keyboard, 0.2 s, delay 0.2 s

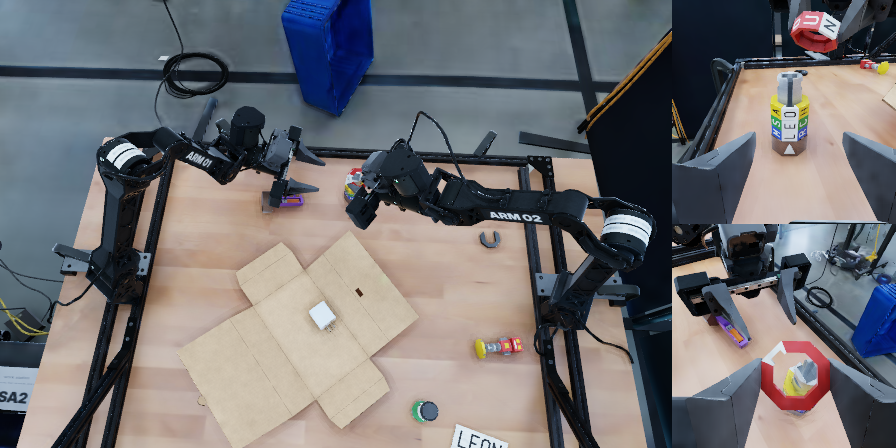R 57 851 455, -62 56 54, 63 -6 78, 44. L -34 916 497, 96 20 -21, -21 -1 -98, 61. Camera 992, 1 92 38, 100 -1 0

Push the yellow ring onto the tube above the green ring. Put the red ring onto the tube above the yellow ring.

R> f4 w5 k5 e4 l2 x44
